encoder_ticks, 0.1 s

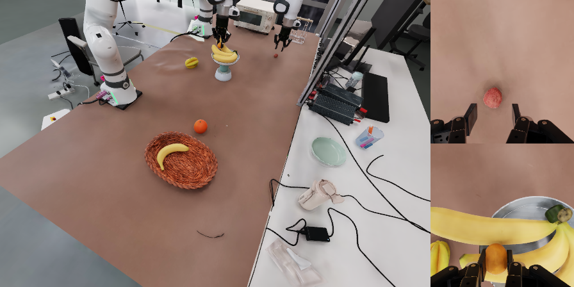R joints 56 26 0 -93 0 119 -20, 363 34 198, 0 -1 -100, 98 -22 0, 28. L joints -5 39 0 -92 0 131 -81, 694 488 73, 0 0 -100, 98 -22 0, 50. Camera 837 -1081 768, -21 54 -81, 90 44 6
2684,2346,2053,986,2043,3397,1823,28,1992,2497,2046,1007,2046,3537,1128,50

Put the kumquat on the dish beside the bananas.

2685,2346,2053,981,2042,3404,1825,28,1992,2497,2046,1007,2046,3537,1128,50
